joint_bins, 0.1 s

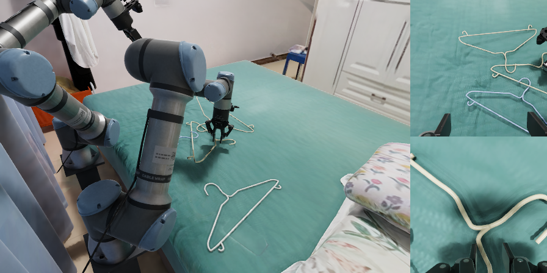R joints -55 -124 -89 -68 92 -4, 579 2 37, -16 -7 -98, 61 -79 -4, 33. L joints -45 -54 -109 -86 71 41, 373 308 432, 47 1 -88, -1 -100 -1, 88. Camera -20 -804 745, 45 69 -57, 84 -55 0

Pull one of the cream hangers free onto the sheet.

128 128 128 128 128 128 0 128 128 128 128 128 128 255
